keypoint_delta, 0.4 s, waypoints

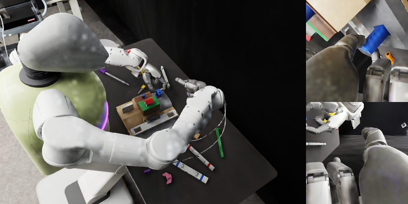R 136 789 715, -80 28 54, -55 -70 -46, 67, tips -49 -54 204, -47 -131 202, -20 -74 103, 1 -77 96, 20 -84 87. L 28 949 798, 17 70 -69, 92 13 36, 21, tips -43 78 197, -42 108 198, -20 74 102, 0 76 96, 18 82 86. Camera 1023, 0 80 60, 100 0 0

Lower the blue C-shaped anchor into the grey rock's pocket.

R500500500502503502497497498t500500500i500500500 L500507500481498493519503507
